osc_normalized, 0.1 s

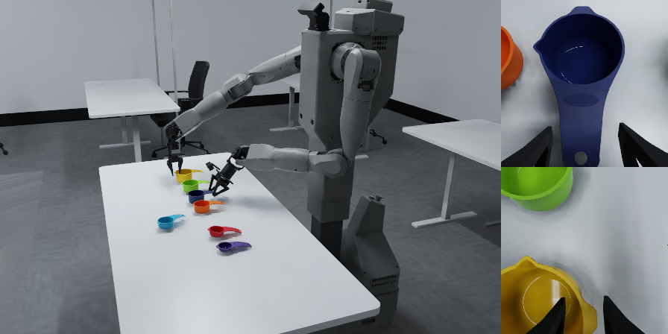R 697 -304 50, 2 49 -87, 100 -3 0, 31. L 572 -42 42, 66 3 -75, 3 -100 -1, 55. Base. Camera 1012 1866 873, -29 -89 -34, -95 31 0

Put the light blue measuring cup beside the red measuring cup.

[0.000, 0.000, 0.000, 0.000, 0.000, 0.000, 0.23, 0.000, 0.000, 0.000, 0.000, 0.000, 0.000, -0.28, 0.000, 0.000, 0.000]
